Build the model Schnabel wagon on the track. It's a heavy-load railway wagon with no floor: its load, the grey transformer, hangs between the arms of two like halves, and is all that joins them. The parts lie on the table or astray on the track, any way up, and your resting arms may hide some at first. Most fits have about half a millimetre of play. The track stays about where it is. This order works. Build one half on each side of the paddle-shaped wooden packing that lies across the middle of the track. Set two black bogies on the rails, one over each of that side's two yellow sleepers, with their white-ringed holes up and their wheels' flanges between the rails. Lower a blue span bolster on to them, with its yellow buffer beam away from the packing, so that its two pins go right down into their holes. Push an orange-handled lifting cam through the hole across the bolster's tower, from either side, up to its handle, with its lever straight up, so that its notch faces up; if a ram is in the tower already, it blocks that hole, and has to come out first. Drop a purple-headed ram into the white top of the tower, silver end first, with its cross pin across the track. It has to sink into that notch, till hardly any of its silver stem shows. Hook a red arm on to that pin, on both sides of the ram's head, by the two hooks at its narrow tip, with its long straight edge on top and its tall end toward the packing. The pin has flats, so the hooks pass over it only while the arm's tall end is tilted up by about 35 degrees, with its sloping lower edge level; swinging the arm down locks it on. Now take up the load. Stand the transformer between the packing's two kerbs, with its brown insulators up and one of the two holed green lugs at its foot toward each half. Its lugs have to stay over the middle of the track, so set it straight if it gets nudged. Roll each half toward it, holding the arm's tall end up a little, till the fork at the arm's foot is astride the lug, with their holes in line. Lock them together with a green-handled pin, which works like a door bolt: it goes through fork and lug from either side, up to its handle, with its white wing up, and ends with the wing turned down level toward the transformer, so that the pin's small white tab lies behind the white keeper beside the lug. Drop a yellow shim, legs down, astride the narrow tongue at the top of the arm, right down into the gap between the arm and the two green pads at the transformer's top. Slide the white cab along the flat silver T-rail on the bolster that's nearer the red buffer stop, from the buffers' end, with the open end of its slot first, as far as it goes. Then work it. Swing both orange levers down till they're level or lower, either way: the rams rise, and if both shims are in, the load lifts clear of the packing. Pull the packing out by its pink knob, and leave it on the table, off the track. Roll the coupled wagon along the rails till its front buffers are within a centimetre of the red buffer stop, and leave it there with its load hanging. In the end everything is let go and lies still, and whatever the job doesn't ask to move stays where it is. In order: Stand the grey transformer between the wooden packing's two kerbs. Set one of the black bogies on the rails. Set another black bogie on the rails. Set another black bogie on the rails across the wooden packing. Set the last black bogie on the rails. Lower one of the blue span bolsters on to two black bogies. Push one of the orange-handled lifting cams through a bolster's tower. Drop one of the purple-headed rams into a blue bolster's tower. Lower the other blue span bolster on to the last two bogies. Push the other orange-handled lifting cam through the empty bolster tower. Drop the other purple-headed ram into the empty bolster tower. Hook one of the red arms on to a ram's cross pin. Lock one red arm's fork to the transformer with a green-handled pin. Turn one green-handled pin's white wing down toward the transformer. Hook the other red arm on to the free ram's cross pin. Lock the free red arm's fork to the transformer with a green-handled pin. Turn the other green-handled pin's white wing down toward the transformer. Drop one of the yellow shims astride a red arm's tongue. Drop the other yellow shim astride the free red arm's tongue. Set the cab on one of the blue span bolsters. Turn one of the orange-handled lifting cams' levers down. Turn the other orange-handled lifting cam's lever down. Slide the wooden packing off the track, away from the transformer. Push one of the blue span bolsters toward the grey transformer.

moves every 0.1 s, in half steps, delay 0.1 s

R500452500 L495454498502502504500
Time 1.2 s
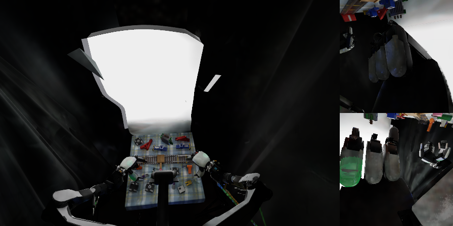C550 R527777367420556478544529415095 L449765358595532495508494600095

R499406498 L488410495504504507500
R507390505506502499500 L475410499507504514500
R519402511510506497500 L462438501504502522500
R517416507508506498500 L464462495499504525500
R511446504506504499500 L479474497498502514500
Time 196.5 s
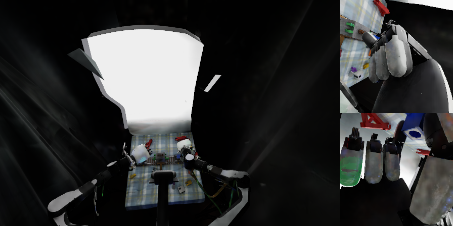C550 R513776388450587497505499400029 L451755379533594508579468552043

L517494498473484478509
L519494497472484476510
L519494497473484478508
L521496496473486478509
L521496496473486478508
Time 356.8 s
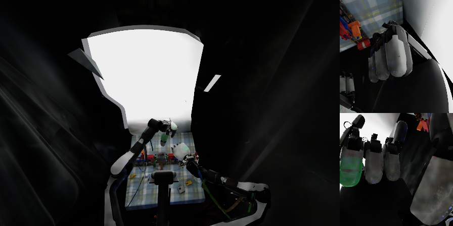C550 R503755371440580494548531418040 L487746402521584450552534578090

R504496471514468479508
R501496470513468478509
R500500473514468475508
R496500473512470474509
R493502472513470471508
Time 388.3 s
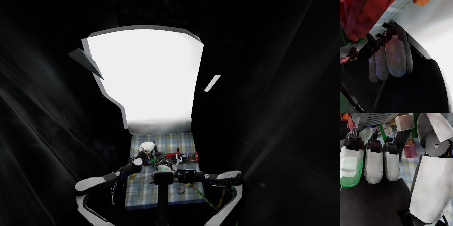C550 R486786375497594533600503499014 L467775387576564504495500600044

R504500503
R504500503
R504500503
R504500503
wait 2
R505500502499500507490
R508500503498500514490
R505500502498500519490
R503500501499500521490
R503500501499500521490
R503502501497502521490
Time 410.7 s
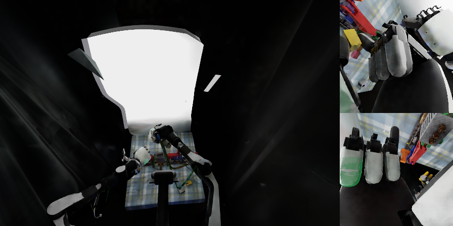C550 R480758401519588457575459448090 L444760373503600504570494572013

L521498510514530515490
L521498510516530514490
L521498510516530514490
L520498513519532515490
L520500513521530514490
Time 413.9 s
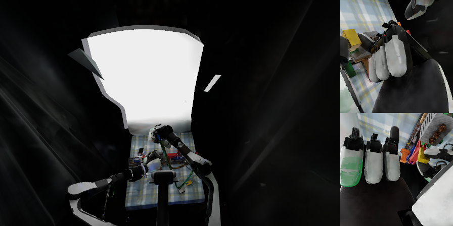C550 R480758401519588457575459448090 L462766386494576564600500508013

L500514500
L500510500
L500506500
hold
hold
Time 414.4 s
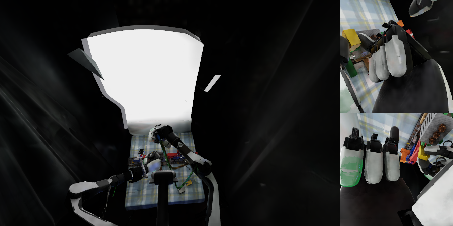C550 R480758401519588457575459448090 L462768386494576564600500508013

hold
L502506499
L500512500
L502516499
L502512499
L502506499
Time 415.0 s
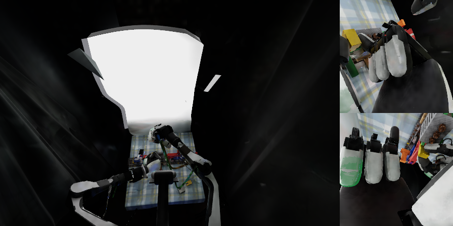C550 R480758401519588457575459448090 L462770386494576564600501508013

hold
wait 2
L500500500500502500517
L500500500500502500517
L500500500500500500514
L499500498500500500509
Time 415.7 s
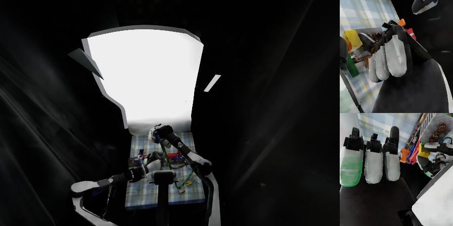C550 R480758401519588457575459448090 L462770386495576565600500508018

L499500498500500500507
L500500500500500500506
L500500500500500500505
L500500500500500500505
L500500500500500500505
L500500500500500500505
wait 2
R521500479503492505500 L501496488
R541502457505484511500 L503492479
R549504460504486509500 L503492479
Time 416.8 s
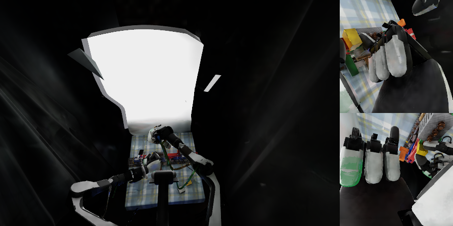C550 R480758396519590460580463453090 L462770384495576565600500508021

R564506463507496514500 L499486471
R565506456509500522500 L497482463
R559506457505500520500 L500484464
R565508456504506522500 L499492480
R565506452508512530500 L496498493
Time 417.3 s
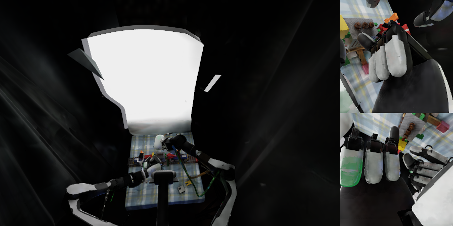C550 R490758387505594467586479453090 L463767378496576565600499507021

R553506462504510521500 L496500500
R555508463503516519500 L496500500
R555508459504520527500 L496498502
R561512443504524530500 L496500502
R573516444502528526500
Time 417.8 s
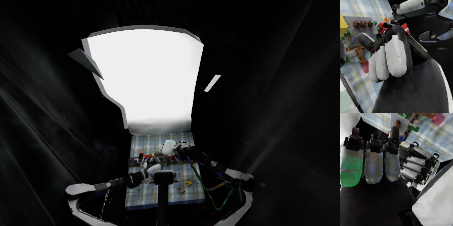C550 R500760376480593470582499443090 L463767378495576565600500508021

R572516446503530523500
R570518443500534522500
R549512464499522512500
R547516463499522507500
R548520458499528512500
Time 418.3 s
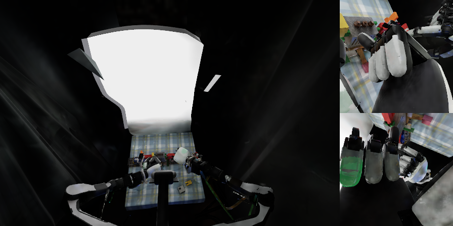C550 R511763366460589478568512427090 L463767378495576564600500508021

R543520456497524508500
R545524460497522504500
R546530457497526504500
R545534455494524501500
R539542456493520499500
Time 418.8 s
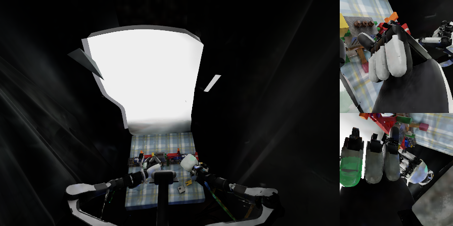C550 R521770355452586483551512415090 L463767378495576564600500508021

R536550460492520497500
R531554460489518496500
R517536471493510499500
R508534480495504498500
R509534487496502496500
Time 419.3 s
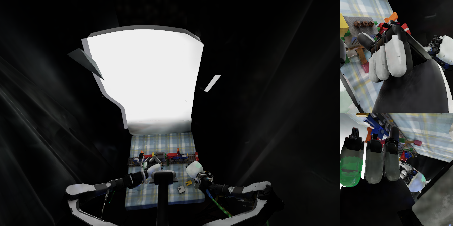C550 R527779349451586485540507409090 L463767378495576564600500508021

R507536487494502496500
R506530490
R505524493496502500500
R505520493
R504518496496500497500
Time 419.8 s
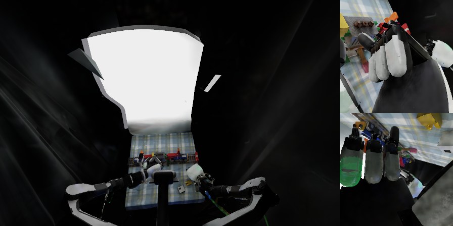C550 R529786347452586483539503408090 L463767378495576564600500508021

R504518496
R504516494496502497500
R505516493
R502510495
R501506497
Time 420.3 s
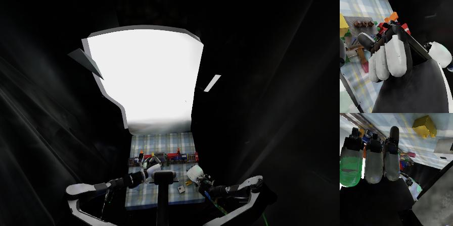C550 R530789346454587482538501408090 L463767378495576564600500508021

hold
hold
hold
R490480498500500500486
R479458497500500500486
R461460493499498503470
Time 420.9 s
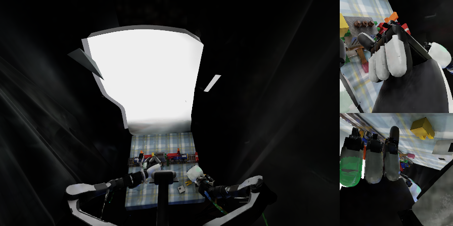C550 R528787346455587481539500408084 L463767378495576564600500508021

R456474493500500504475
R458502492499500503472
R461520493499500503482
R467526492497500504491
R475522495
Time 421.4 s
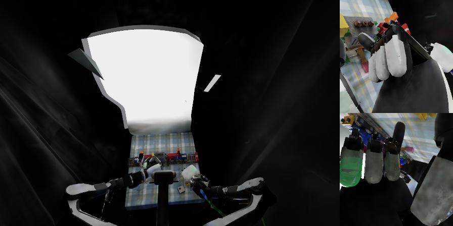C550 R520786345453587482538501408048 L463767378495576564600500508021

R488520499500500500492
R495518498500500500492
R499518498499500498494
R499518498
R499518498
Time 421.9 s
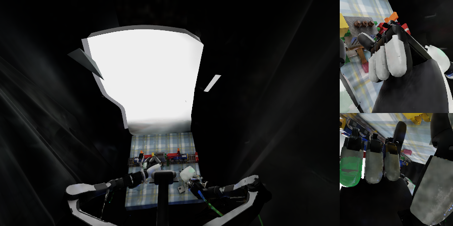C550 R519790345454587482538501407041 L463767378495576564600500508021

R499518498
R497510499
R499506498
R499504498
R501504497
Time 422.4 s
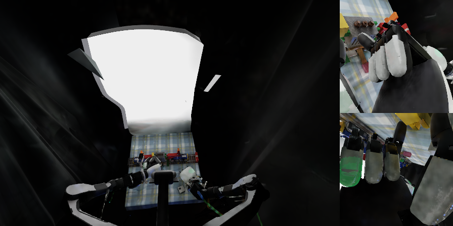C550 R519791345454587483538502408040 L463767378495576564600500508021

R501504497
R501504497
R501504497
R501504497
R501504497
R501504497
R501504497
R501504497
R501504497
R501504497498500501470
R500504496498500501470
R502502495497498499480
R500500496498498501491
R500500496498500501491
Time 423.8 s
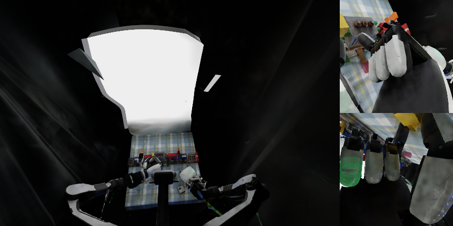C550 R519792346454587482538502408022 L463767378495576564600500508021

R501500497500500500491
hold
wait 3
R500470500 L504492498487492496500
R500440500 L509486496473482491500
R497446504 L510480497484488495500
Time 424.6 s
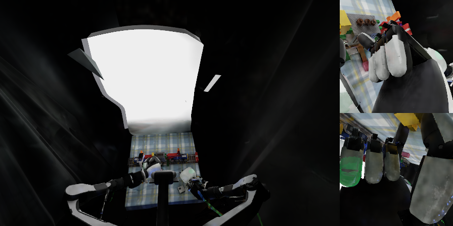C550 R519790342455586477539496408022 L462767377493583556599499515022

R497434521511500504490 L512480496488492495506
R497424521512498501490 L506490495481490494506
R493408521513496504490 L509486496480486492506
R496434520512500505490 L507486501491492496505
R497436521518496504490 L512488496486494494510
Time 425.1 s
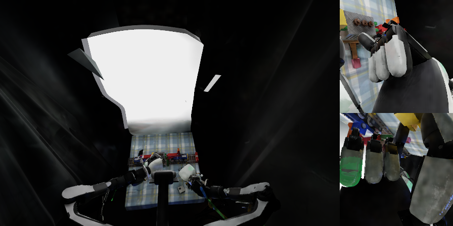C550 R517775343454586479542501409022 L464764377493589544597496523023

R491426522522488504490 L511488495479490493509
R488420521524486504490 L513482498481490494508
R489426523530484505490 L511480499478488491511
R485428523533480508490 L510482497472484489510
R489438523533476504490 L513478498470484488513
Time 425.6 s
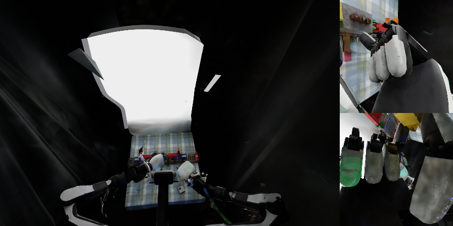C550 R513761344452587485555516418022 L466762375496597523594495535031

R494446528533478504490 L514478497468486489511
R493452526536478505490 L513480498466486490514
R489454528538476504490 L513480500466486490512
R486460525536474505490 L513480500466486490514
R480462523535474507490 L513480500466488490511
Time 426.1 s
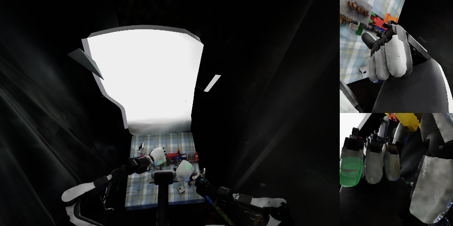C550 R508752347451587494570535438022 L469759373505600492588500548042

R479466521536472509490 L513480500466488490513
R476466519536472509490 L512482501464488491511
R473470518534470510490 L512482501465490493513
R472472516532470511490 L510484502463490494510
R472474516532470511490 L512484501463490494512
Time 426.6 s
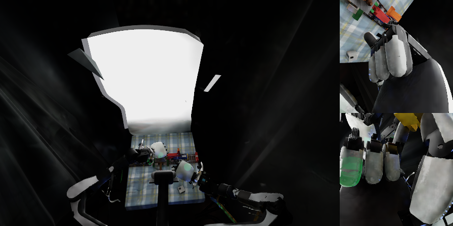C550 R504747350447585504579551467022 L471755371515591462583510555053

R470476512532470511490 L511484504463490494510
R466478512532468511490 L513484503463490494511
R466478512532468511490 L510486502463488494509
R464480513530468512490 L510486502462488496510
R463480512530468512490 L510488502462490496508
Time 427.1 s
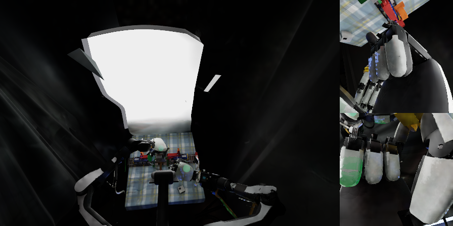C550 R498744353441580510581559499022 L473753370524573436578525558062

R462482512530468512490 L512488501462490496506
R459482512532468511490 L511490499462490496505
R453484514528472511490 L507492501467490496505
R451486513523476511490 L507494501471492496500
R454488512518480509490 L505498502477494498500
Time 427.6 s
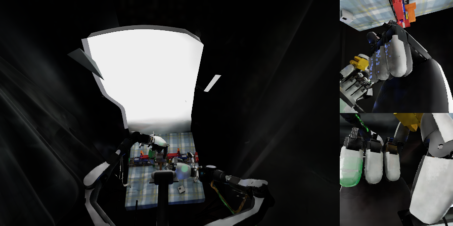C550 R491743357435575513575560528022 L475750369533550420575538555065

R465488506513484507490 L505498502484496499500
R479488502507490505490 L506496499479494497500
R490486498506494504490 L509492496467490496500
R494486496504494504490 L507494496462488496500
R496488496504496504490 L508494498462488496500
